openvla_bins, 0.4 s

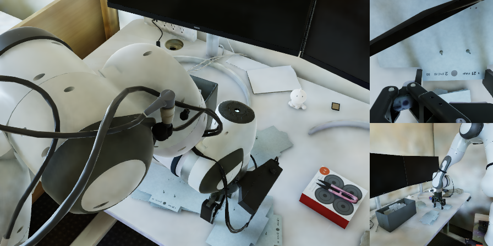R 83 209 1009, -4 67 74, -56 60 -57, 79. Camera 915, 0 -67 -74

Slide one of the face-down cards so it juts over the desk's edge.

89 115 118 129 123 122 194
